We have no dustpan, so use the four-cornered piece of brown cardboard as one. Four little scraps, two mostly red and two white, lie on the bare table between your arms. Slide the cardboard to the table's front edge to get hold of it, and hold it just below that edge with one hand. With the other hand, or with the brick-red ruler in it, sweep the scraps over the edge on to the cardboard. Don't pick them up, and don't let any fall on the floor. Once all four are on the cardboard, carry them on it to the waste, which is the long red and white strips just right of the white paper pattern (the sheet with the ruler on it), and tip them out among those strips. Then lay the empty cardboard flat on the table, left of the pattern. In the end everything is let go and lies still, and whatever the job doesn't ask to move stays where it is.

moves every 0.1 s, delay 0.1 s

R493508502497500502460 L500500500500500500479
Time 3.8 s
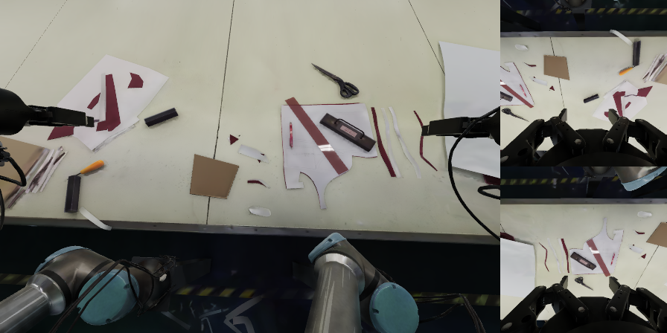C568 R605598310503588547400500506087 L399595316504588548400502505088

R485516504493500505460 L500500500500500500479
R469532506486499508460 L500500500500500500479
R455545507479499511490
R439557505472499510468 L500500500500500500486
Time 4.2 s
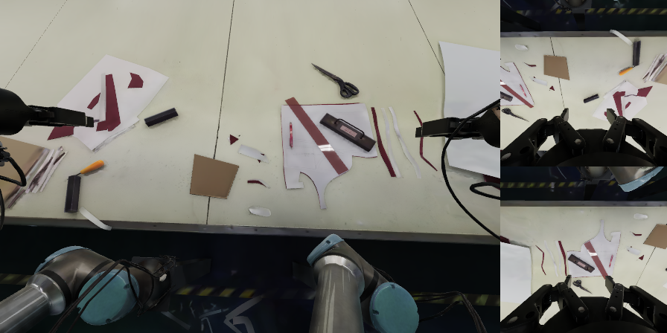C568 R601602310500591542400497506067 L399595316504588548400502505074

R427567502466498509484
R418572495463498504500
R413574489461497500495
R412573481461496492500
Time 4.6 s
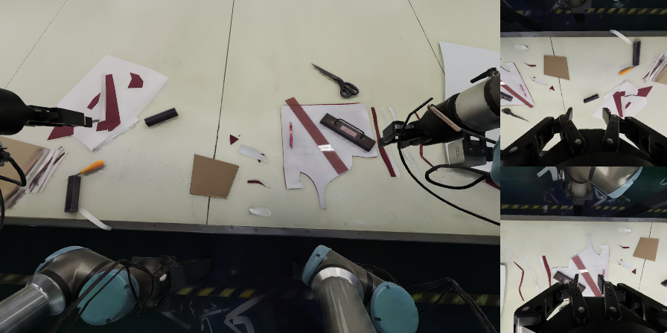C568 R585617311491598517401490507043 L399595316504588548400502505067

R411572475462495487500
R414569467465493480500
R416566462467491475500
R421562457472489470500
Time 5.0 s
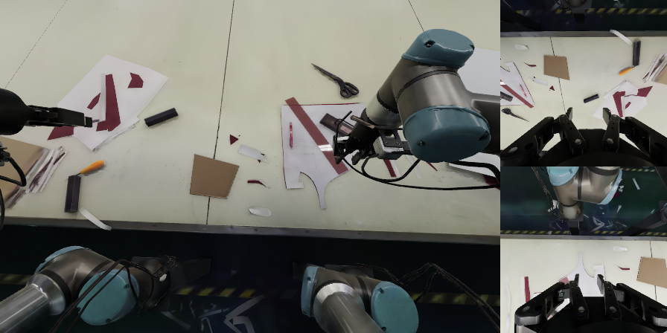C568 R564635306499599485400500505042 L399595316504588548400502505067

R425558454476487467500
R431554452482485464500 L506508505
R436550450487483462500 L511517509500501500500
R441546450492481462500 L523534519500503500500
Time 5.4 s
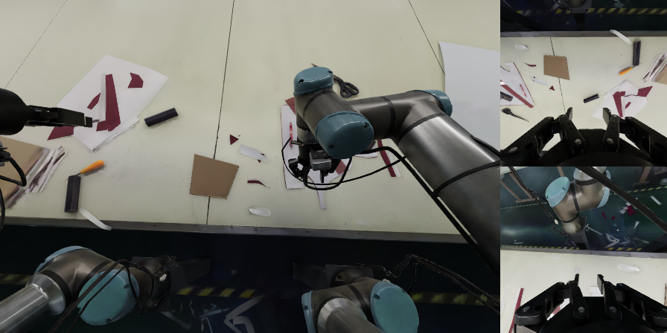C568 R545649296526590464403525492042 L399596317504588548400502505067

R444544450497479462500 L533549527500504500500
R448541450502478463500 L543564534500505500500
R450539450505476464500 L550575539501506501500
R453536451509474466500 L555582540501507501500
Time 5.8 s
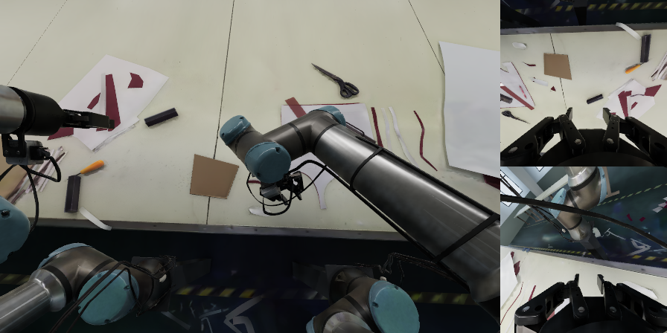C568 R531660284558574467419553475042 L406606323505588548400502508067

R455535451511473467500 L558587539501507501500
R457533451514471470500 L560589537501507500500
R458532451516470472500 L561590535500507500500
R460532450519469475500 L562590532500507500500
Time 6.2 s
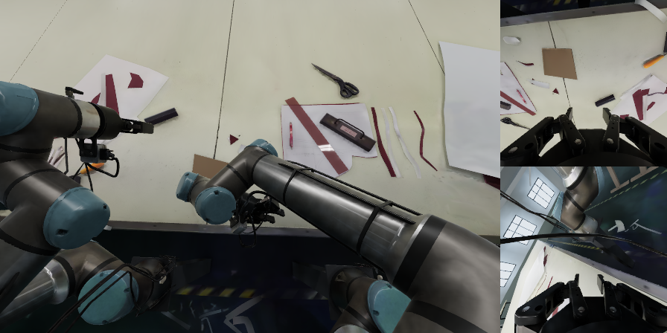C568 R520669272582556488444575465042 L420626332508587548401501513067

R461531450520468478500 L562590530500507500500
R462531449521467481500 L562591527501507501500
R463531448521466483500 L562591524501507501500
R464532446521465485500 L562591521501507501500
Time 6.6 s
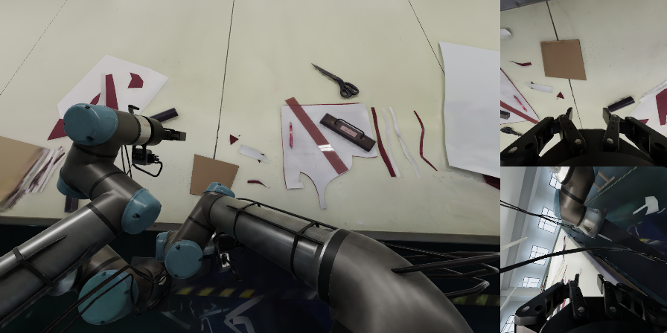C568 R511676260591538518470589466042 L435648340510587548402501519067

R466532445522464487500 L562590519501506500500
R467533443521463490500 L561589516501506500500
R469534441521462492500 L561589514500506500500
R471535439520462494500 L555580511500506500500
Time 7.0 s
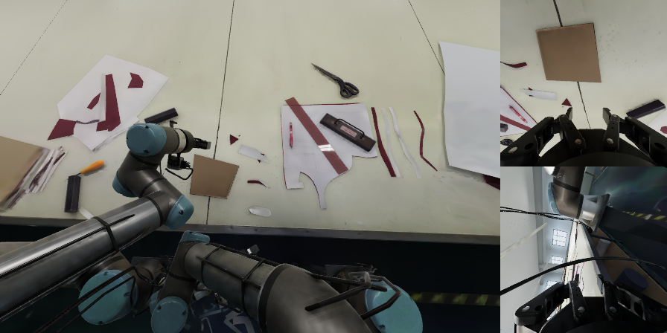C568 R502684247584521550489597477042 L450669345513587548403501524067

R473535438520461496500 L549572509500505501500
R477534440518463498500 L537554506500504501500
R481532443516465499500 L527539505
R486526454512472500500 L517524503
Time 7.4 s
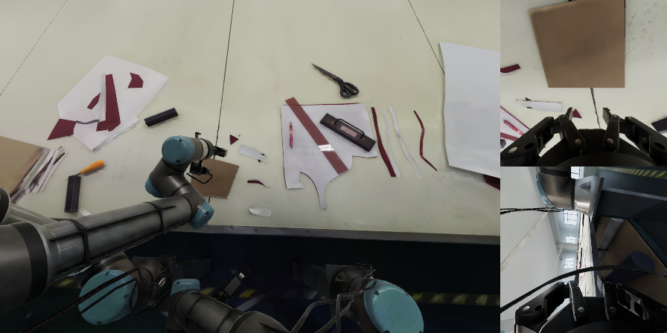C568 R495692233564507576499600491042 L462687347514587548404500529067

R490520464508479500500 L510514502
R494513477505486500500 L506507501
R496508486503492500500 L503504501
R498505493501496500500 L502501501
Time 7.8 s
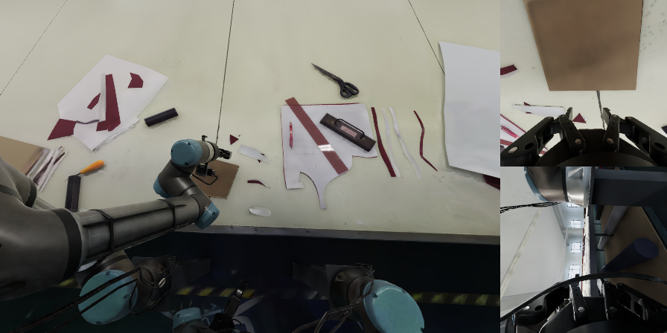C568 R493697224548501588500600499042 L465691348514587548404500529067

R499503496 L500500500
R499502498
hold
hold
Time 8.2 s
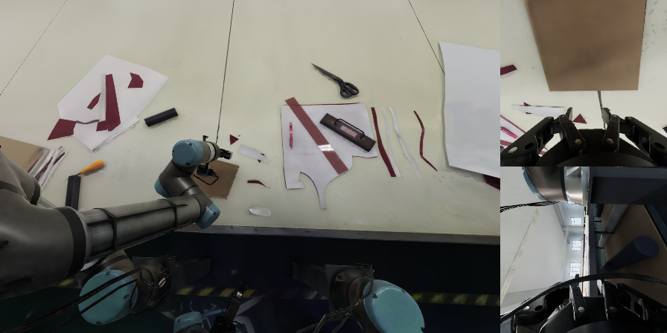C568 R492698222546500589500600500042 L466692348514587548404500530067

hold
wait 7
L501503500501500499500
L501510500503500499500
L500518498506500498500
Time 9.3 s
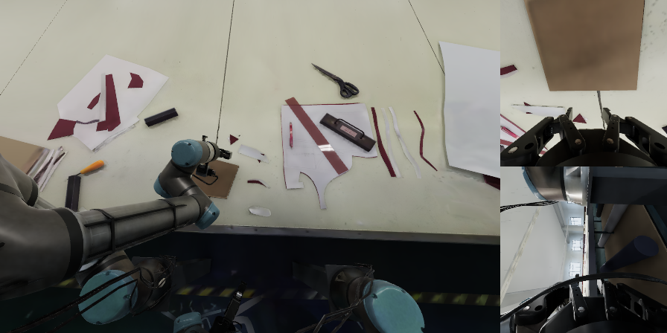C568 R492698222546500589500600500042 L465691348515587548404500529067

L499526496509499498500
L497528493511499497500
L496527492511499497500
L495521492509499497500
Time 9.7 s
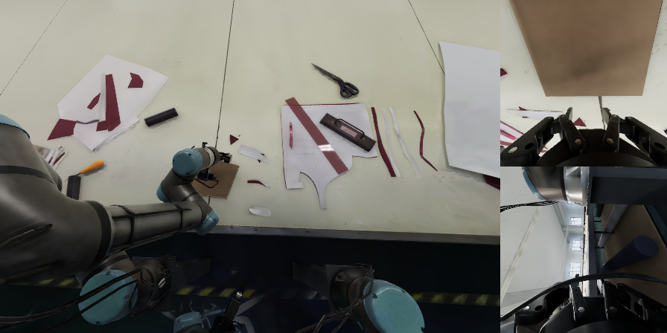C568 R492698222546500589500600500042 L465697347516583553404500529067

L496514494506499498500
L498508496504500499500
L499504498
L500502499
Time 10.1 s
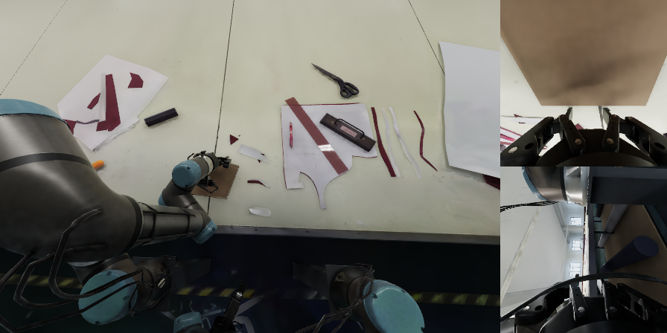C568 R492698222546500589500600500042 L464700346517579559404500528067

hold
hold
hold
L501501500
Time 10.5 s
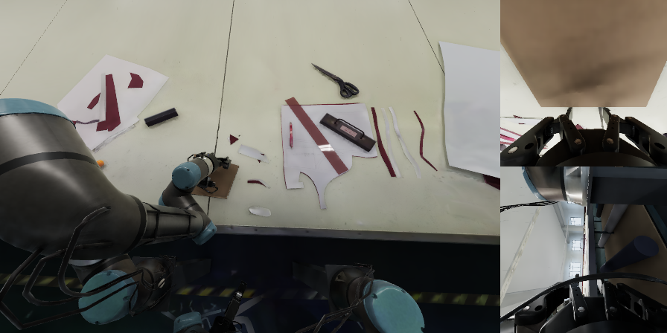C568 R492698222546500589500600500042 L464701346518579559404500529067

L500501500
hold
hold
hold
hold
L500501500
L500502500
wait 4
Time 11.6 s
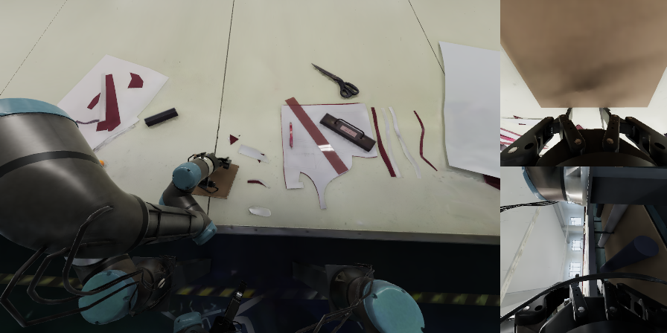C568 R492698222546500589500600500042 L464701346518579559404500529068

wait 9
L499500499
L499498499
L498498496
L497498493
L493498491500497500500
L490498490500495500500
